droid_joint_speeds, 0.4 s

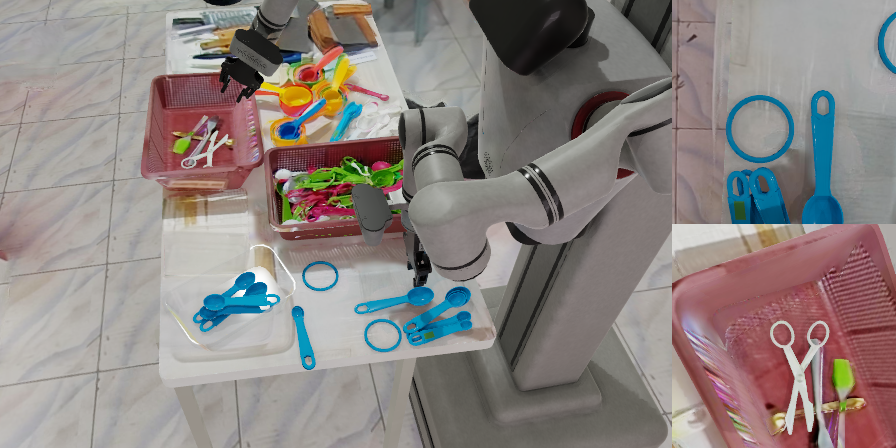R joints 34 64 -120 -81 -125 -63 147, 462 -425 158, 43 -18 -88, 79 -40 47, 31. L joints -68 -99 146 104 111 84 -278, 185 61 94, -7 0 -100, 1 -100 0, 31. Camera 446 683 963, -12 -65 -75, -98 18 1

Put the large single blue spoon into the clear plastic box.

[0.00, 0.00, 0.00, 0.00, 0.00, 0.00, 0.00, 0.52, 0.10, -0.15, 0.28, -0.05, 0.43, -0.15, -0.14, 0.51]
